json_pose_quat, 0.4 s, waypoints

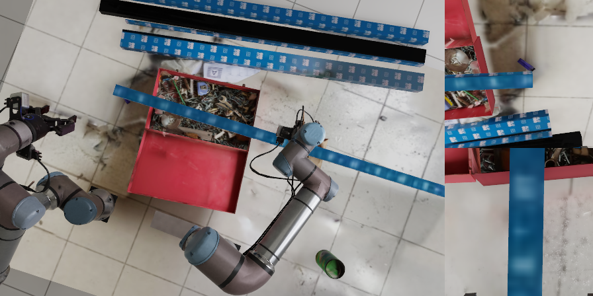R 602 -382 231, 0 0 -100, 100 8 0, 88. L 366 381 530, 48 -1 -88, -1 100 -2, 88. Camera 414 -140 1511, 4 1 -100, 37 -93 1
{"right": {"position": [0.602, -0.382, 0.231], "rotation": [0.001, -0.677, -0.736, -0.001], "gripper": 0.088}, "left": {"position": [0.366, 0.381, 0.530], "rotation": [0.248, -0.010, 0.969, -0.008], "gripper": 0.088}}

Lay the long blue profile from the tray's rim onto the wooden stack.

{"done": true}
